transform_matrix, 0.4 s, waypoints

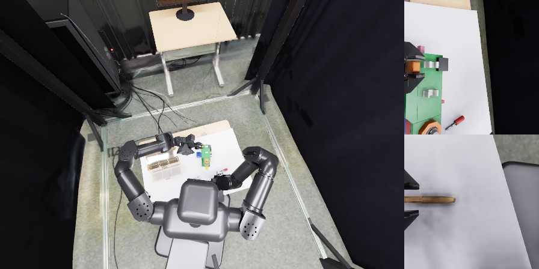R 227 -132 53, 20 2 -98, -9 100 0, 25. L 450 11 128, 8 -84 -54, -100 -9 0, 16. Camera 66 -6 1294, 38 2 -92, 8 -100 2
right matrix: -0.975 -0.090 0.204 0.227 -0.088 0.996 0.017 -0.132 -0.205 -0.001 -0.979 0.053; gripper: 0.025
left matrix: 0.048 -0.995 0.082 0.450 -0.541 -0.095 -0.836 0.011 0.840 -0.004 -0.543 0.128; gripper: 0.016

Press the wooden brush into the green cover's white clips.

right matrix: -0.975 -0.086 0.203 0.226 -0.085 0.996 0.013 -0.133 -0.204 -0.004 -0.979 0.037; gripper: 0.024
left gripper: 0.000
